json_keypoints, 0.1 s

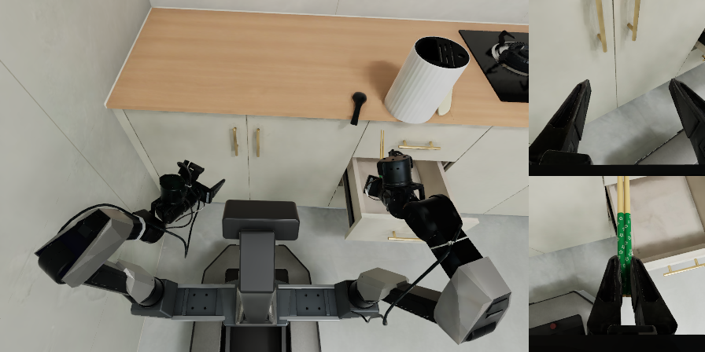R 232 -335 195, 71 -20 -68, -28 -96 -1, 12. L 296 143 112, 81 -48 -34, -51 -86 1, 74. Camera -165 0 836, 54 -2 -84, 0 -100 3
{"right": {"points": [147.5, -311.6, 276.4, 236.7, -319.9, 194.9, 227.9, -350.5, 194.6]}, "left": {"points": [199.4, 200.8, 152.7, 272.2, 102.6, 112.0, 320.2, 183.3, 111.5]}}

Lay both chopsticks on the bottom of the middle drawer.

{"right": {"points": [159.8, -340.0, 231.0, 235.1, -362.3, 139.8, 226.6, -380.4, 139.4]}, "left": {"points": [199.4, 200.7, 152.9, 272.0, 101.9, 112.2, 320.6, 183.7, 111.7]}}
